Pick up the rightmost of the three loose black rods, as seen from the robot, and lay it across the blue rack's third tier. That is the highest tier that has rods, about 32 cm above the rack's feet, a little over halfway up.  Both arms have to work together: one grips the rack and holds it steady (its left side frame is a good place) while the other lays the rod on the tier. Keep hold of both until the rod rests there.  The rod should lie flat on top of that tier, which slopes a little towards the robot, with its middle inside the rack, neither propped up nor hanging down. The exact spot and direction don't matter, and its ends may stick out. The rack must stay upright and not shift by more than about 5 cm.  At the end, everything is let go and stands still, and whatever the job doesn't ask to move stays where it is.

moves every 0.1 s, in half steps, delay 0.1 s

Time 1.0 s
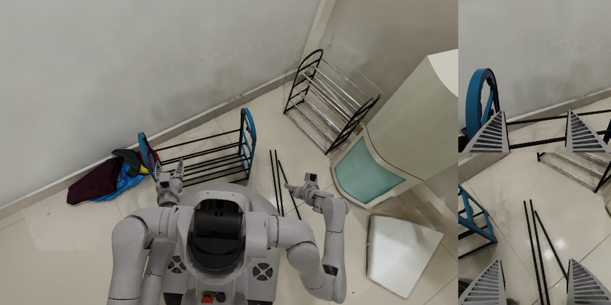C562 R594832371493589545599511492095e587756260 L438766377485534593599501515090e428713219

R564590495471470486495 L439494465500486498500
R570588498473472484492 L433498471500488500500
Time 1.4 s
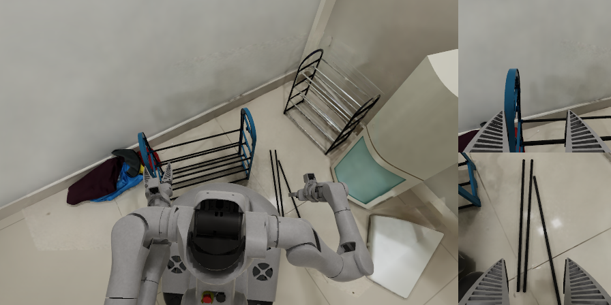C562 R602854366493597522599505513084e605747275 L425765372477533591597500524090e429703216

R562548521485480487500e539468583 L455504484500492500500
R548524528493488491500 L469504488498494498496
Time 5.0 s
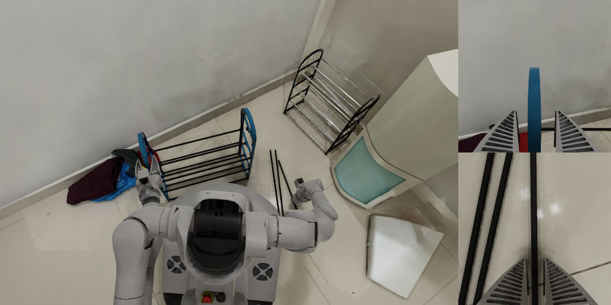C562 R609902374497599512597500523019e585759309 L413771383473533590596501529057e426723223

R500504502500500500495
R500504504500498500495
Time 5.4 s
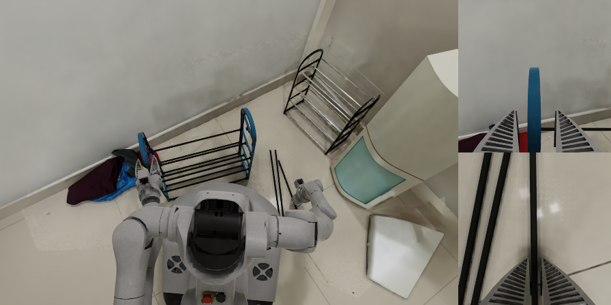C562 R609903374498599512597500523014e584760310 L413771383473533590596501529057e426723223

R496502504
R496500504
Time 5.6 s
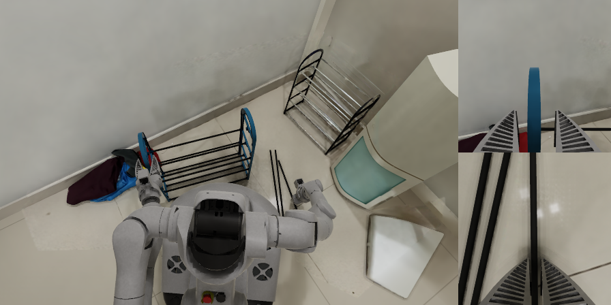C562 R609903374498599512597500523014e584760311 L413771383473533590596501529057e426723223

R498500504
hold
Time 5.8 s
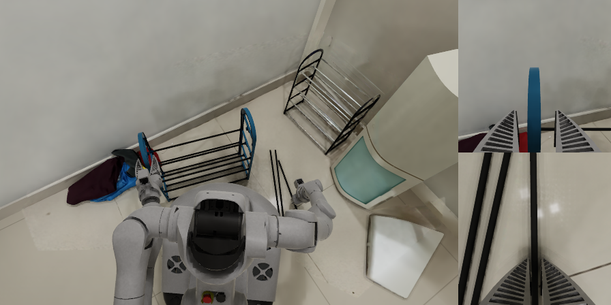C562 R609903374498599512597500523014e584760311 L413771383473533590596501529057e426723223

hold
hold
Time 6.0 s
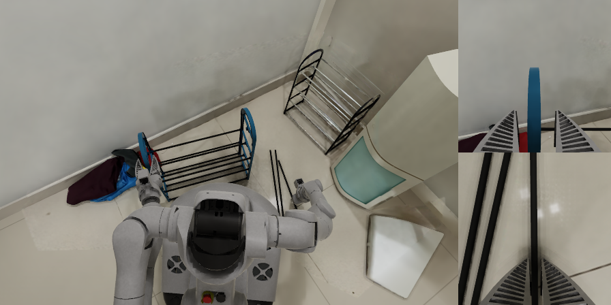C562 R609903374497599512597500523014e584760311 L413771383473533590596501529057e426723223

R498500500500500500485 L500500500500500500460
R500500500500500500485 L500500500500500500460
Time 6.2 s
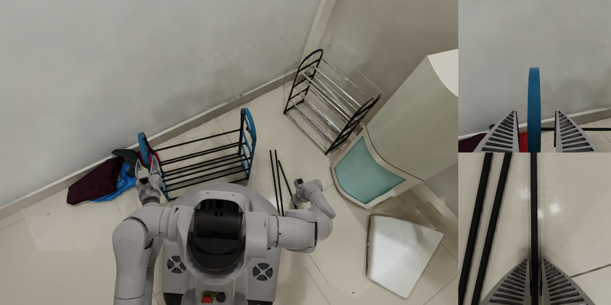C562 R609903375497599512597500524008e584760311 L413771383473533590596501529037e426723223

R500500500500500500492 L500500500500500500464
R500500500500500500492 L500500498500500500479
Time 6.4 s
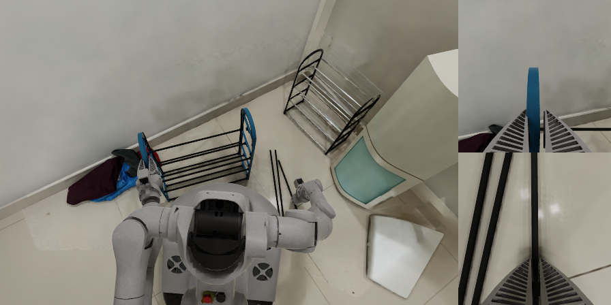C562 R609903375497599512597500524008e584760311 L413771383473533590596501529022e426723223

R500500500500500500492 L500500498500500500479
L500500500500500500479
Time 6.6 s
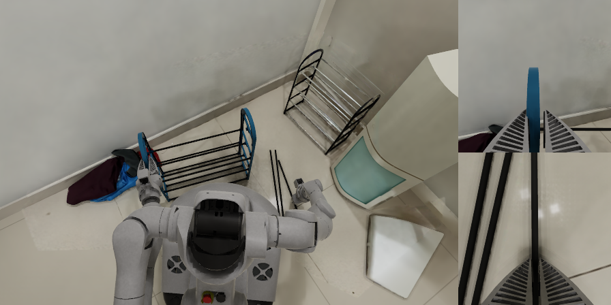C562 R609903375497599512597500524008e584760311 L413771383473533590596500529022e426723223

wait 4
R500486500
R500472500
R504446496
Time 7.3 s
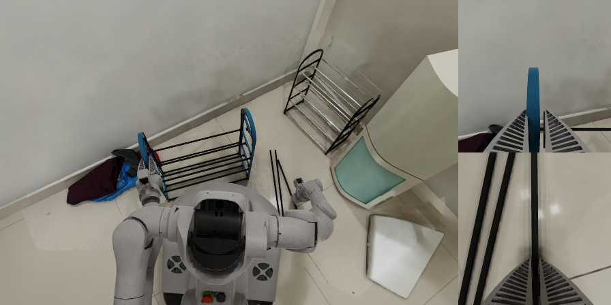C562 R608900376497599512597500524008e587759308 L413771383473533590596500529022e426723223

R505426492
R507398491
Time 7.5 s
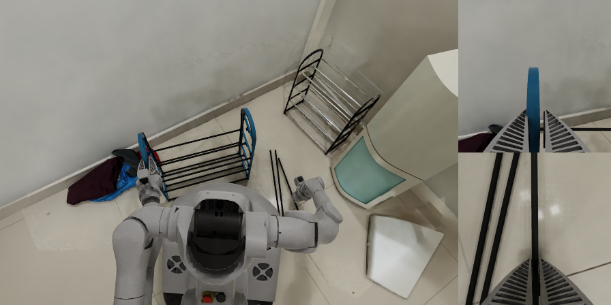C562 R608893376497599513597500524008e593757304 L413771383473533590596500529022e426723223

R505378494
R498372506502498500492
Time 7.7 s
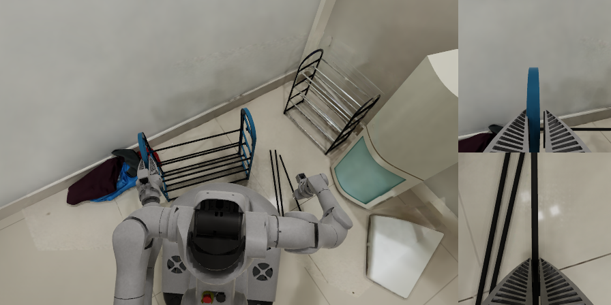C562 R608880377497599513597500523008e599753299 L413771383473533590596500529022e426723223

R491376515504496502492
R482382526506494502492
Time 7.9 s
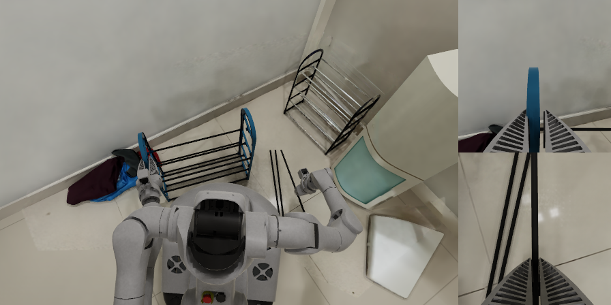C562 R606867379496599515597501524008e604749297 L413771383473533590596500529022e426723223

R479384538508494501492
R473384544510494503492
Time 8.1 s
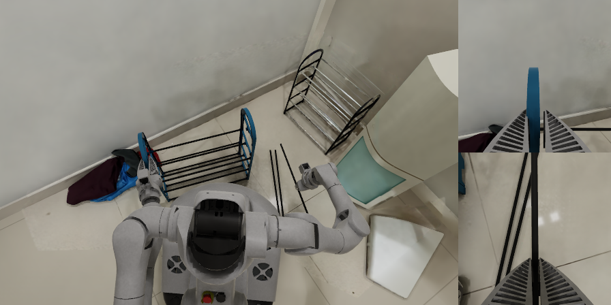C562 R604855384495598518596500526008e607746296 L413771383473533590596500529022e426723223

R474384546510492503492
R472386546508492503492
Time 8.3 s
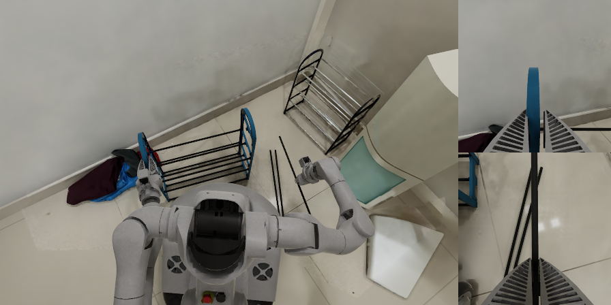C562 R601844388493597522596501529008e609743297 L413771383473533590596500529022e426723223

R472382552510494503492e530454526
R470378557512494505492e530450530
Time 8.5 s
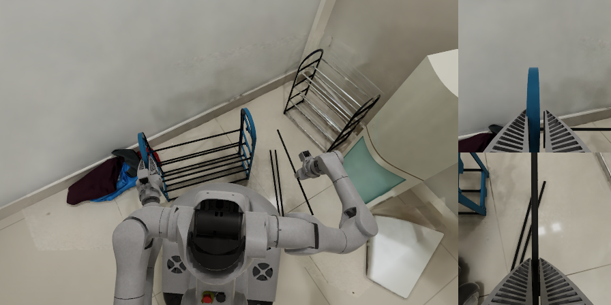C562 R597833393490596524595502531008e612739299 L413771383473533590596500529022e426723223

R483376560512494501492
R477376560512494503492
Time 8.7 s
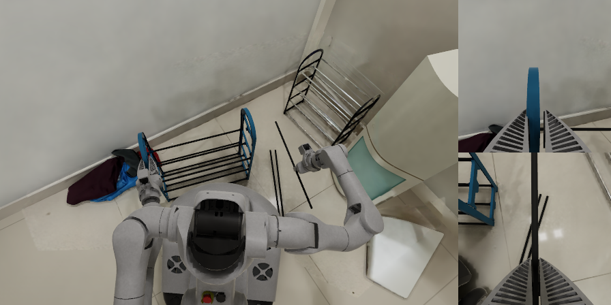C562 R595821398488595528594502533008e614735302 L413771383473533590596500529022e426723223

R473374560512494503492
R477374560512494501492e529426540
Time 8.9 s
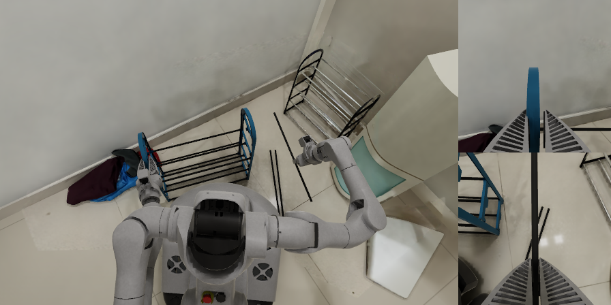C562 R590810404485594531594503535008e616730306 L413771383473533590596500529022e426723223

R483368564514494501492
R484362574516494503492
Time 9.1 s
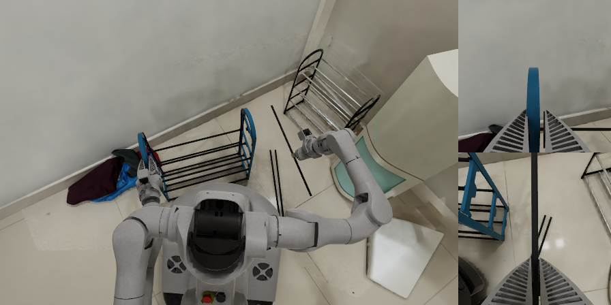C562 R588798409484593534593502537008e618723310 L413771383473533590596500529022e426723223

R475368564514494503492
R471362565514494503492
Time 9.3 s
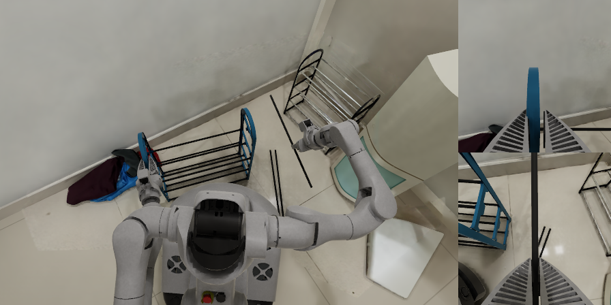C562 R584787414481591536592503540008e620717314 L413771383473533590596500529022e426723223

R473360568516494503492
R459358567516494503492
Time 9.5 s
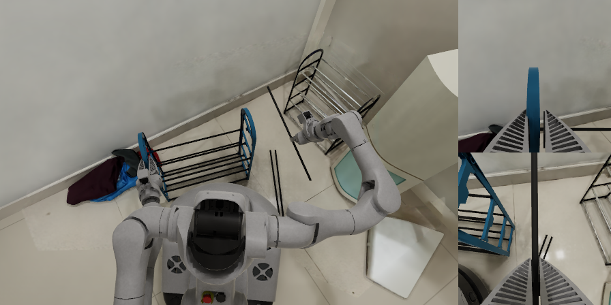C562 R581775420480590539591502542008e620711319 L413771383473533590596500529022e426723223

R442366557514492503492
R422372550516490503492
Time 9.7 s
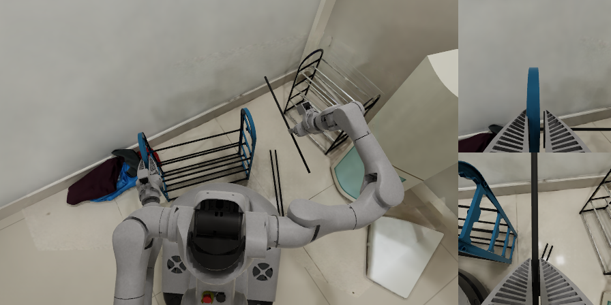C562 R576765424478588541589502545008e620704323 L413771383473533590596500529022e426723223

R405386540514490503492
R387422519506488502492
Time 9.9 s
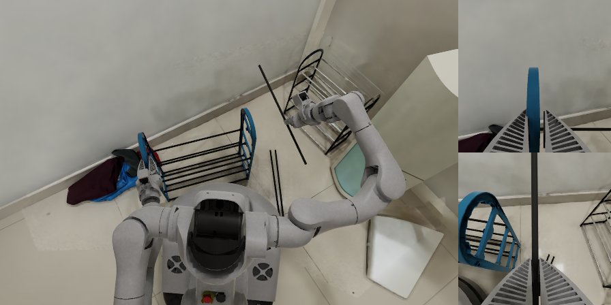C562 R566754427475586544588501548008e618700329 L413771383473533590596500529022e426723223

R376438510504488500492
R370458500504486500492
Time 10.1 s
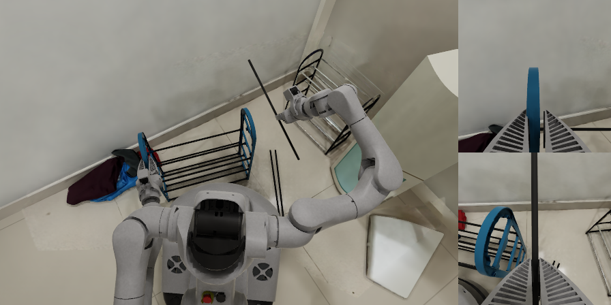C562 R554749428474586543586501551008e615697334 L413771383473533590596500529022e426723223

R367472495502488500492e470462547
R364484483500488500492e466460547
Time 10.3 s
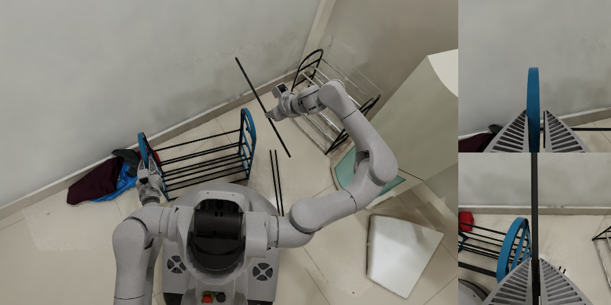C562 R541749426472587541584501554008e612694340 L413771383473533590596500529022e426723223

R365470489504488500492
R362482485502488500492
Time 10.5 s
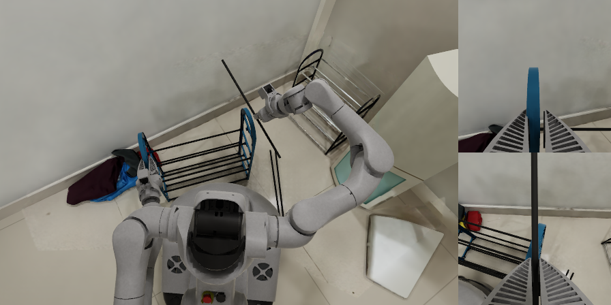C562 R528746425471586541582500557008e608690345 L413771383473533590596500529022e426723223

R362490481500486498492
R364508479498486496492e432464556
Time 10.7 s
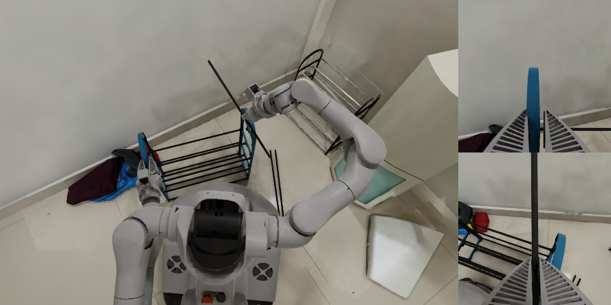C562 R515746424470587540579500561008e602688350 L413771383473533590596500529022e426723223

R368526481496488496492e426466554
R391554487494492495492
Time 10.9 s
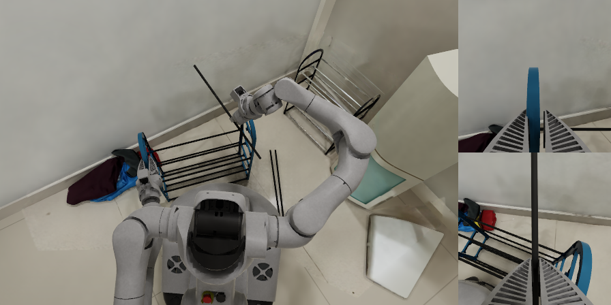C562 R503750422470588537577499564008e595686355 L413771383473533590596500529022e426723223

R413588489489492493492
R447618492487496489492
